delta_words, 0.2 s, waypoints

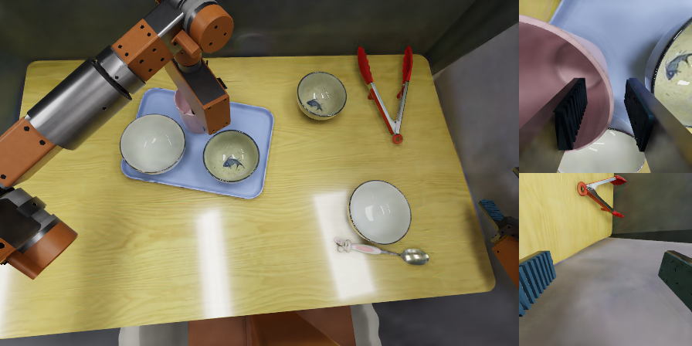R 484 490 133, -7 39 92, -3 -92 39, 88. L -78 545 294, 1 100 -1, 56 -1 -83, 32. Camera 629, 7 95 31, 100 -7 0

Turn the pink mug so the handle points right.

R right 0 tipaway 0 L right 5 up 3 away 3 tipnear 3 tipleft 4 close 6
